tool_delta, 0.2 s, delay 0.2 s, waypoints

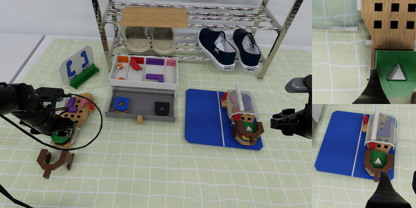R 309 375 275, -2 76 65, 100 0 4, 31. L -281 529 326, 1 98 22, 100 0 -8, 51. Camera 579, 2 77 64, 100 -2 0

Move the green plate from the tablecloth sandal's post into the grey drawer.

R500500500500500500502 L505500482500501500459
